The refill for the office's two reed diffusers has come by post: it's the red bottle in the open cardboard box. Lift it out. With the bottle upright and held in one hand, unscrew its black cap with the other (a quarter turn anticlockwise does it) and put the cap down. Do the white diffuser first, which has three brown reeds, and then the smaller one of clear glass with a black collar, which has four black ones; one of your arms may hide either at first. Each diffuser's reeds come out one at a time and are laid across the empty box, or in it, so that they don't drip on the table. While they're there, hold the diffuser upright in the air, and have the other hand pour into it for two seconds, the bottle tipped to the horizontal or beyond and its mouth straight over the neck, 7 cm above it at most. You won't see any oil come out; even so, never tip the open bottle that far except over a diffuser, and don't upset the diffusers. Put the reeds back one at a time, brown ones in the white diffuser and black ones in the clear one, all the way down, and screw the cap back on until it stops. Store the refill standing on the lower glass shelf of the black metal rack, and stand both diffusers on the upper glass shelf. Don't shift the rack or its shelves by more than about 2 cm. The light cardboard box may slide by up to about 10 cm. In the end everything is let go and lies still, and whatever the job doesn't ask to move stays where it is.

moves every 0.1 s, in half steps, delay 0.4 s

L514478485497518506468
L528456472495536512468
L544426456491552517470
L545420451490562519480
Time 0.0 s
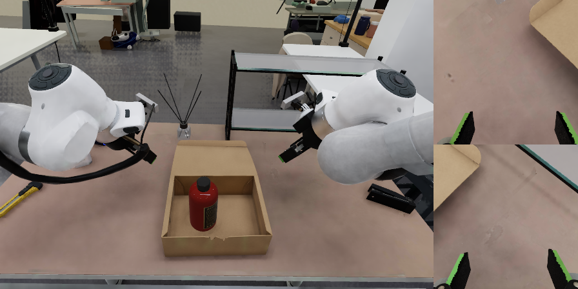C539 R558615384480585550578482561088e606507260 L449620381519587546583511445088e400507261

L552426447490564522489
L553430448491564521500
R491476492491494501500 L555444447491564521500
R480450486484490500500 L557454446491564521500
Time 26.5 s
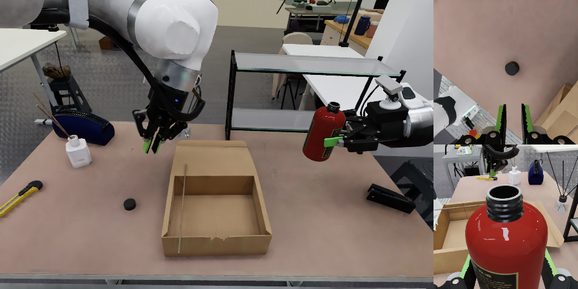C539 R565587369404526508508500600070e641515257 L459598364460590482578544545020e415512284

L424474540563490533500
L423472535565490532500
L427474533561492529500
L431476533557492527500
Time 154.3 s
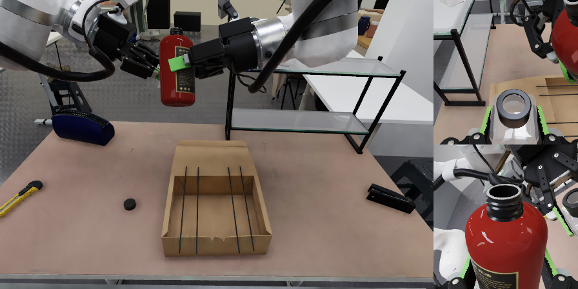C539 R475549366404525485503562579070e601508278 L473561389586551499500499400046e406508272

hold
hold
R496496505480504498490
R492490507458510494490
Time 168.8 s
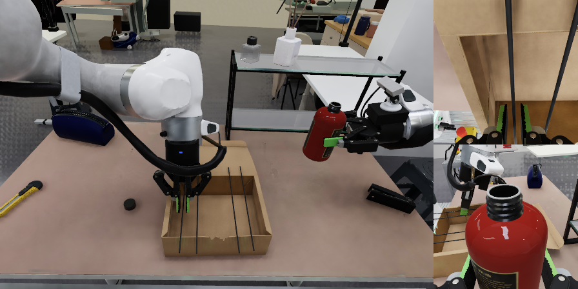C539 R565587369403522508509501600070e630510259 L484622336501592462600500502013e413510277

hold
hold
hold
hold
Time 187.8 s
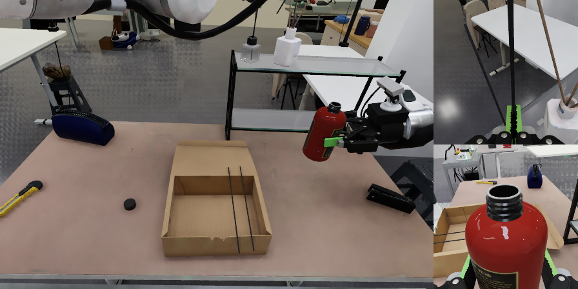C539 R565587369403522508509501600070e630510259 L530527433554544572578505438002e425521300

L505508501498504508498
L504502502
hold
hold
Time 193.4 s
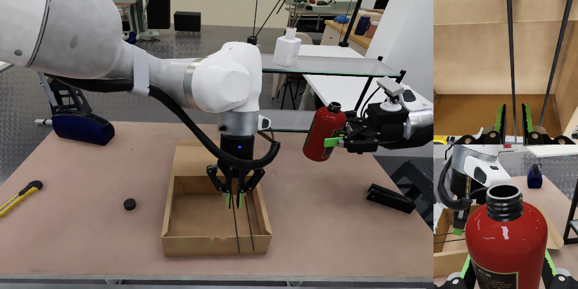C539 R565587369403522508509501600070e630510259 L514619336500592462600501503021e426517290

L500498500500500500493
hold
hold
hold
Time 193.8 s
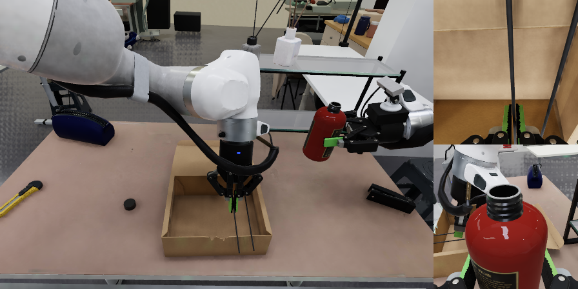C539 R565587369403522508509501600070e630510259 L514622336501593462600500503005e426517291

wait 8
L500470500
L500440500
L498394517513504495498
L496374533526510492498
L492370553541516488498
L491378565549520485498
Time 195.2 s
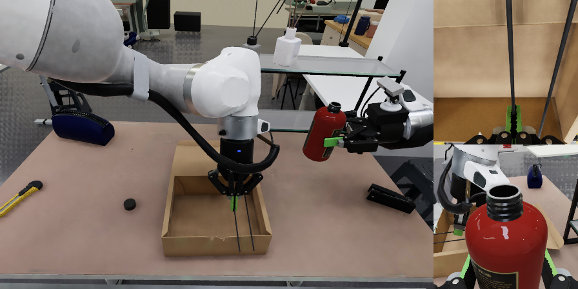C539 R565587369403522508509501600070e630510259 L514619336501592462600500503002e425516289

L495388575555520480498
L493388571556520481498
L491386572556522481498
L494386573554522482498
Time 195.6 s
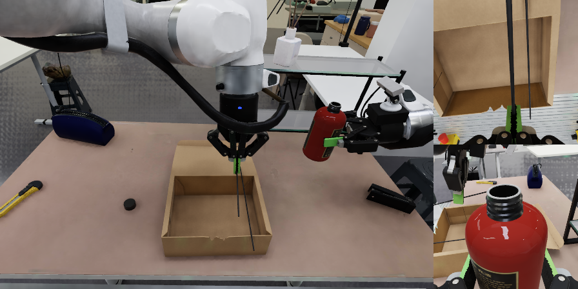C539 R565587369403522508509501600070e630510259 L514592345506598483599492493002e418512280

L493386576553522481498
L495388575556522481498
L495384572556520481498
L494384570556520481498
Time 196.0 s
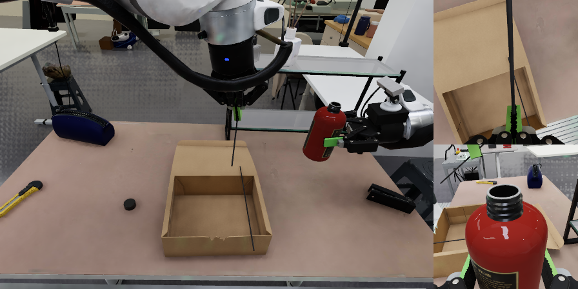C539 R565587369403522508509501600070e630510259 L514567360521596521595485473002e409508268

L494388570553520481498
L495394567552520482498
L499412554542518485498
L500424544534516487498
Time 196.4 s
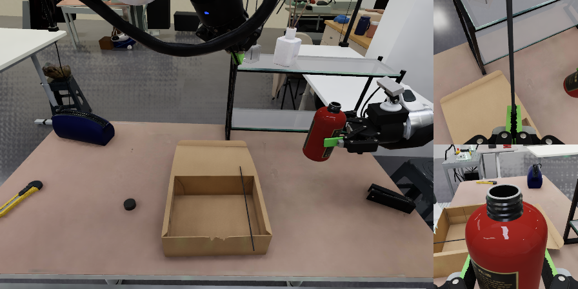C539 R565587369403522508509501600070e630510259 L513541376539576551587487452002e403507261

L501450530524512493498
L503464521518508494498
L504486507508504498498
L501494502
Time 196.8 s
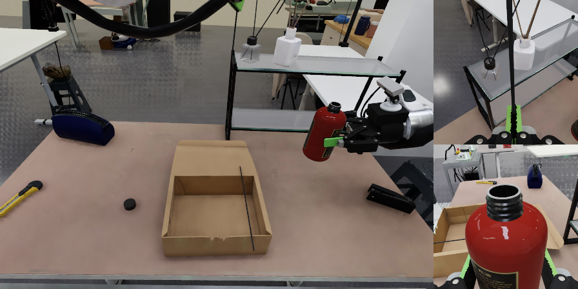C539 R565587369403522508509501600070e630510259 L512520389555550567579496438002e401507261

hold
hold
hold
hold
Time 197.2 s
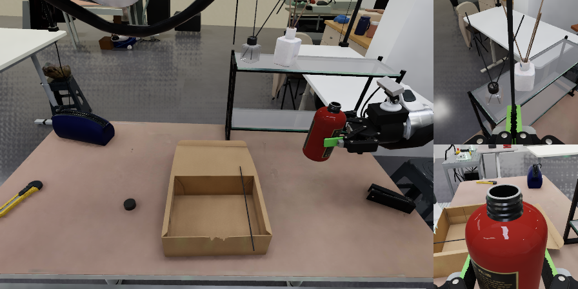C539 R565587369403522508509501600070e630510259 L512514393560541569576500435002e401507264

L512498528500498500498
L523498556
L544498604502494499498
L555498628503494498498
L554494630502494496498
L549492617501494497498
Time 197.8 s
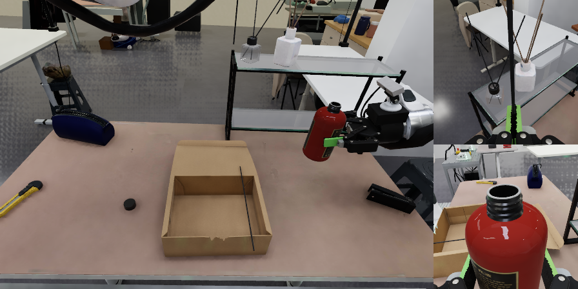C539 R565587369403522508509501600070e630510259 L513514396559541569576500435002e403508266

L536490590
L528492572502496499498
L517504546
L511512526
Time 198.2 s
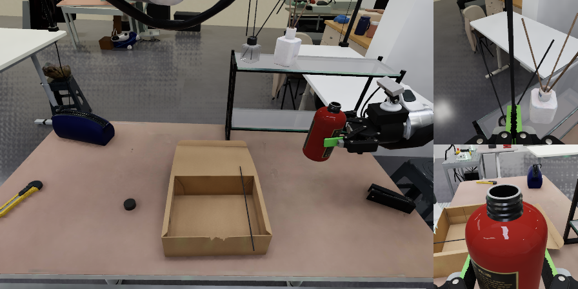C539 R565587369403522508509501600070e630510259 L523514420557539572578499438002e417512285

L502516511
L499518505
L499522503
L500522500
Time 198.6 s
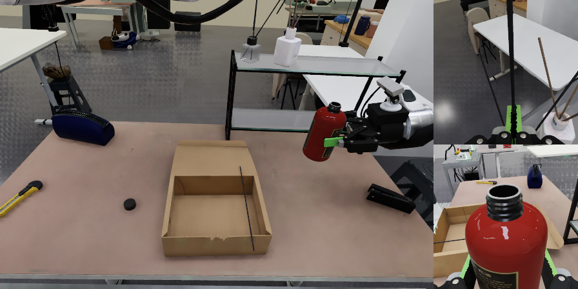C539 R565587369403522508509501600070e630510259 L528515432556538573580499439002e425519296

L500516500
L499516498
L498508501
hold
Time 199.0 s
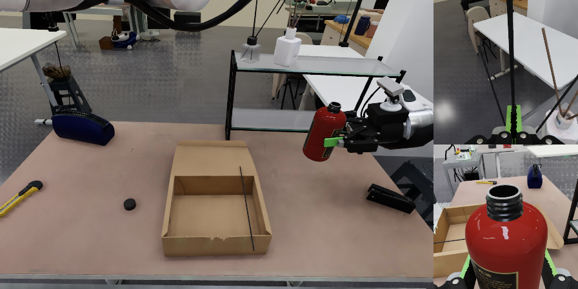C539 R565587369403522508509501600070e630510259 L528519433556538574580499440002e426520297

hold
hold
hold
L497514499498498497498
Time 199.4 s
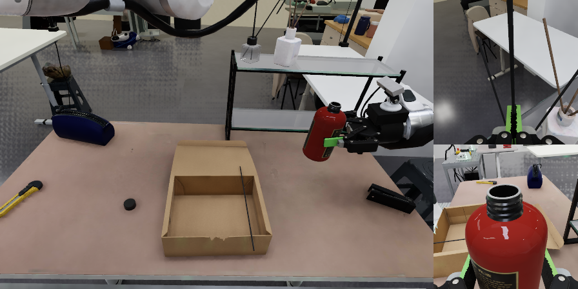C539 R565587369403522508509501600070e630510259 L528521433556538574580499440002e426519297

L496526500499496494498
L489534504496492486498
L484532505494490478498
L484528505491488477498
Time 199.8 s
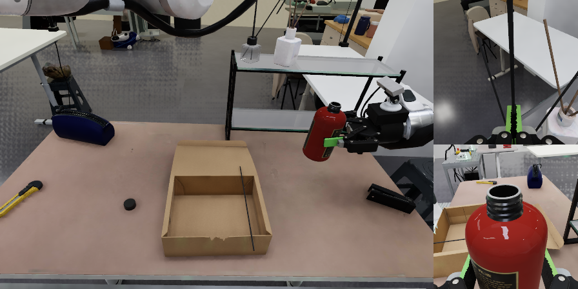C539 R565587369403522508509501600070e630510259 L528521433556538574580499440002e426519297

L485530502491490477498
L489526502492492479498
L492524502494492482498
L497512499497496490498
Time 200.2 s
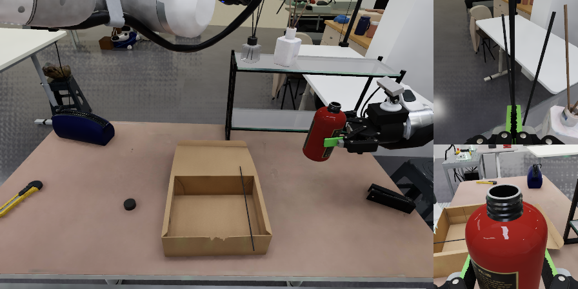C539 R565587369403522508509501600070e630510259 L526528434556535575582487445002e425519297

hold
hold
hold
hold
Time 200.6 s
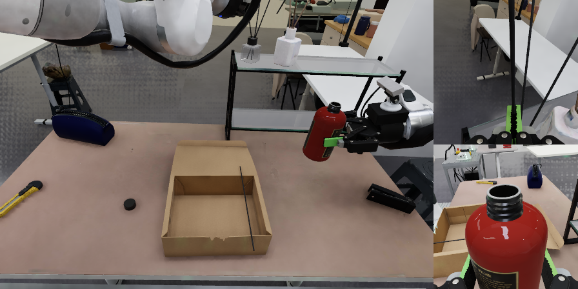C539 R565587369403522508509501600070e630510259 L524533435556531577583473451002e425519296

hold
hold
L500500500500500500514
L500500500500500500512
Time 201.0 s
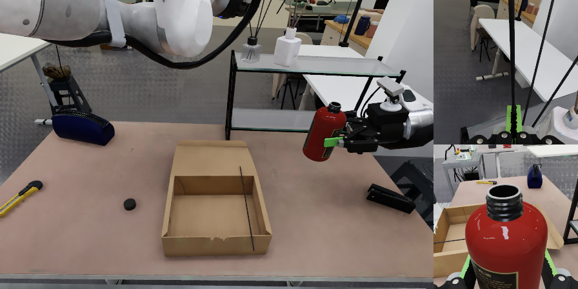C539 R565587369403522508509501600070e630510259 L524533435556531577583473451002e425519296

L500500500500500500510
hold
hold
hold
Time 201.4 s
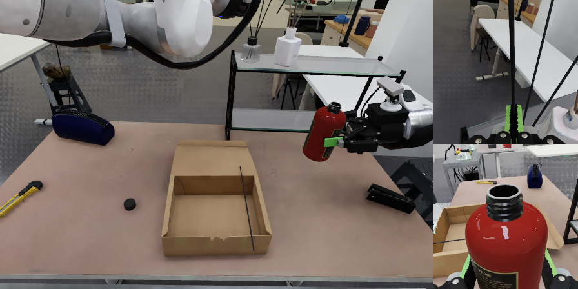C539 R565587369403522508509501600070e630510259 L524533435556531577583473451009e425519296

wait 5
L482496476
L463490452
L438496409495498503506
L430508386488498507506
L455554383466496513505
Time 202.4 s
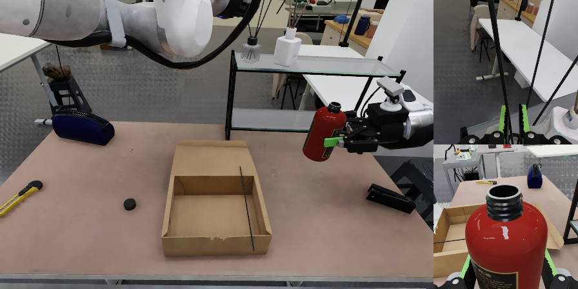C539 R565587369403522508509501600070e630510259 L524533434556531577583473451014e424518294

L482590393449492520500
L511610408442492524500
L517608414444492523500
L514610416442492524500
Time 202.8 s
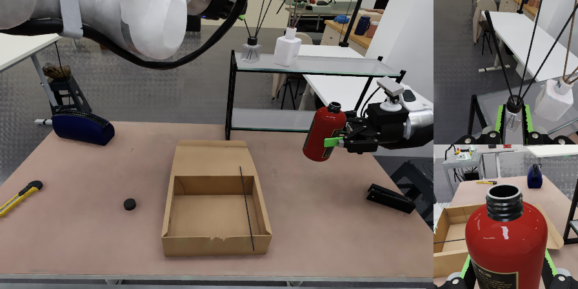C539 R565587369403522508509501600070e630510259 L513534416554538575584472454021e414511281

L515608415441490525500
L518606416440490523500
L518608416441492522500
L516608417441492522500
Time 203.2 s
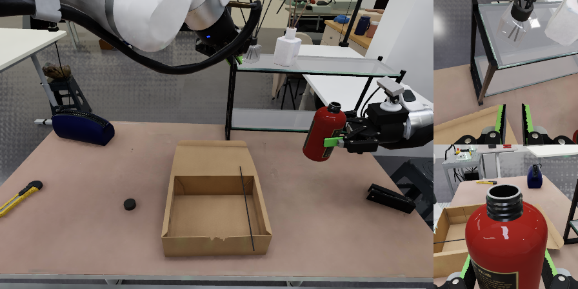C539 R565587369403522508509501600070e630510259 L514556396541573554591471471021e409509275

L515606415441492522500
L517600418442492524500
L518596423446492522500
L516580435455492519500
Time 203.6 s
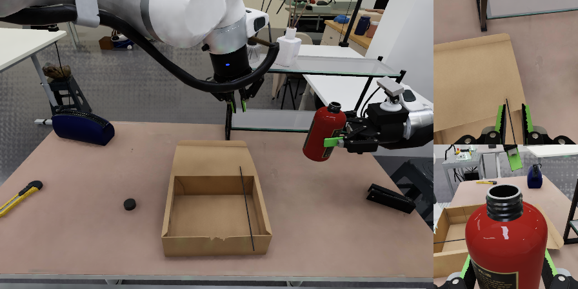C539 R565587369403522508509501600070e630510259 L517580376523595519597478488021e417511280

L512566449462494515500
L506540466474496511500
L503528477482496508500
L502512492493498504500
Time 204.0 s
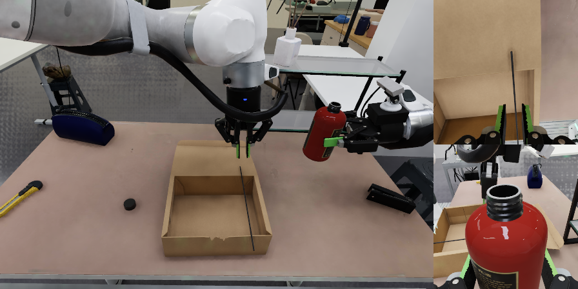C539 R565587369403522508509501600070e630510259 L520602359507598479600493500021e429518291

L500502496
L499496503
hold
hold
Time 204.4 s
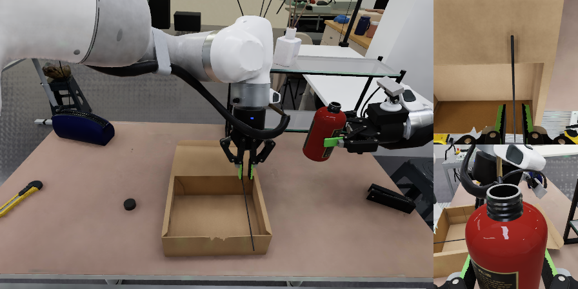C539 R565587369403522508509501600070e630510259 L521610352501593463600500503021e435523297

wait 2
L500514472
L501528442
L503540425
L502542432
L499540466
